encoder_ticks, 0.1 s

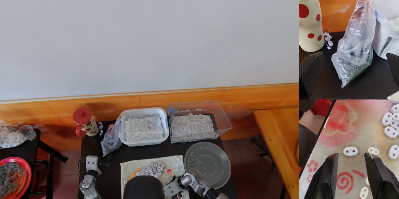R joints -15 -57 35 -23 -6 0 69, 107 -98 40, -27 54 -80, 90 44 -1, 31. L joints -4 6 32 -30 -1 37 -43, 288 221 117, 93 -22 -30, -21 -98 5, 82. Camera 36 2 1076, 49 -2 -87, -3 -100 1
1878,1395,2446,1786,1979,2052,2829,31,2006,2117,2412,1702,2033,2469,1562,82

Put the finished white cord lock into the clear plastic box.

1877,1426,2472,1812,1950,2041,2816,31,2006,2117,2412,1702,2033,2469,1562,82
